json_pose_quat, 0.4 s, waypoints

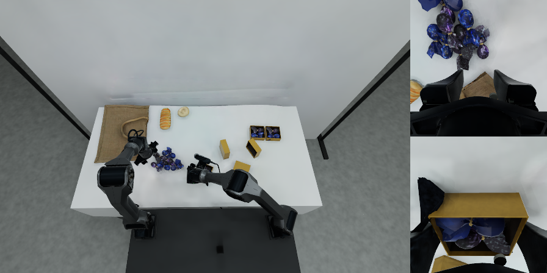R 276 41 22, 38 -18 -91, 43 90 0, 85. L 326 319 115, 13 3 -99, -77 64 -8, 47. Camera -116 29 1141, 48 0 -88, 0 -100 0
{"right": {"position": [0.276, 0.041, 0.022], "rotation": [0.211, 0.215, 0.952, -0.049], "gripper": 0.085}, "left": {"position": [0.326, 0.319, 0.115], "rotation": [0.067, -0.425, 0.903, -0.015], "gripper": 0.047}}

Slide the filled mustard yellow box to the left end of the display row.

{"right": {"position": [0.306, 0.056, 0.022], "rotation": [0.214, 0.213, 0.952, -0.046], "gripper": 0.082}, "left": {"position": [0.327, 0.319, 0.114], "rotation": [0.065, -0.426, 0.902, -0.014], "gripper": 0.048}}
